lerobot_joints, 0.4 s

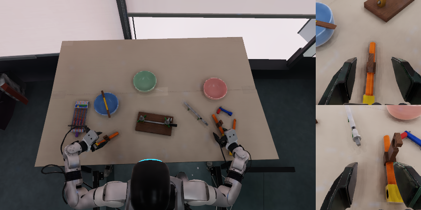R joints -1 -45 -24 15 25 14 51, 281 -325 50, 81 37 -46, 41 -91 -1, 49. L joints 4 62 25 -1 -26 18 -69, 251 254 79, 49 -64 -59, -81 -59 -3, 48. Camera -1 -8 1077, 39 -1 -92, -1 -100 0
{"right_j1.pos": -1.1, "right_j2.pos": -45.2, "right_j3.pos": -24.1, "right_j4.pos": 15.2, "right_j5.pos": 25.5, "right_j6.pos": 14.0, "right_j7.pos": 50.7, "right_grip.pos": 60, "left_j1.pos": 3.8, "left_j2.pos": 62.1, "left_j3.pos": 25.2, "left_j4.pos": -1.4, "left_j5.pos": -26.0, "left_j6.pos": 18.1, "left_j7.pos": -69.1, "left_grip.pos": 59}

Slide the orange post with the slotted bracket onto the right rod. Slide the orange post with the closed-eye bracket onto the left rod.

{"right_j1.pos": -7.4, "right_j2.pos": -47.0, "right_j3.pos": -22.1, "right_j4.pos": 24.7, "right_j5.pos": 22.9, "right_j6.pos": 13.0, "right_j7.pos": 51.3, "right_grip.pos": 58, "left_j1.pos": 0.4, "left_j2.pos": 64.6, "left_j3.pos": 19.6, "left_j4.pos": 6.4, "left_j5.pos": -21.6, "left_j6.pos": 13.9, "left_j7.pos": -72.0, "left_grip.pos": 59}
